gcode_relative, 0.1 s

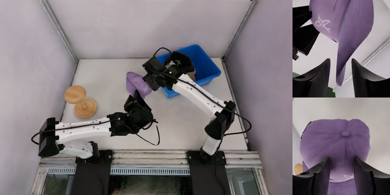R 327 3 276, 64 16 -75, -49 -68 -55, 35. L 242 72 287, 94 -10 -34, -15 74 -65, 36. Camera -177 -7 965, 51 3 -86, 1 -100 -3

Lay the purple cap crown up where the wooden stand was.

T1 G91 G1 X0.0 Y0.0 Z0.0 A0.0 B0.0 C0.0 S0.0
T2 G91 G1 X0.0 Y0.0 Z0.0 A0.0 B0.0 C0.0 S34.9
